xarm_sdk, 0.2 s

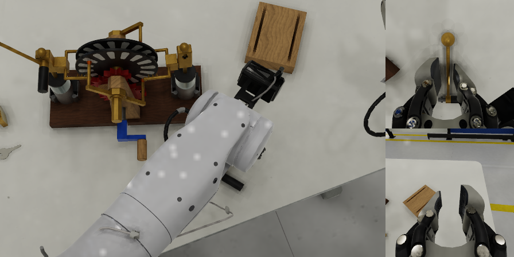R 534 -368 204, 97 15 -21, 15 -99 1, 28. L 446 -110 12, 18 -21 -96, -75 -66 1, 21. Camera 204 50 925, 30 -9 -95, -29 -96 0
right.set_servo_cartesian([533.9, -368.0, 204.2, 178.5, -78.0, 10.1])
right.set_gripper_position(188)
left.set_servo_cartesian([445.6, -110.4, 12.2, 179.7, -15.9, -48.9])
left.set_gripper_position(139)

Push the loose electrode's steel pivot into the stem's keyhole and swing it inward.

right.set_servo_cartesian([534.0, -368.1, 204.3, 178.5, -78.0, 10.1])
right.set_gripper_position(192)
left.set_servo_cartesian([443.9, -111.5, 11.0, 179.7, -15.9, -49.1])
left.set_gripper_position(135)
